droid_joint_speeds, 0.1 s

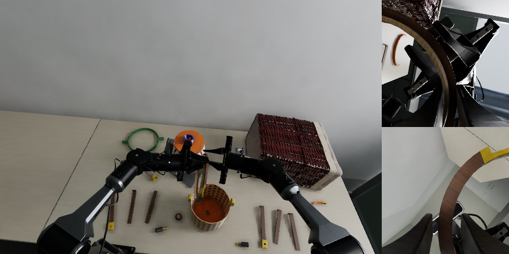R joints 22 83 -61 86 50 41, 292 -13 352, 27 94 -19, -78 10 -61, 27. L joints -24 77 -63 -83 54 -9, 248 -2 383, 22 -95 -20, 23 -15 96, 13. Camera -111 36 962, 66 2 -75, 6 -100 3

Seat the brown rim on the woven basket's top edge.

[0.00, -0.01, 0.01, 0.00, 0.00, 0.00, 0.75, 0.00, 0.00, 0.00, 0.00, 0.00, 0.00, 1.00]
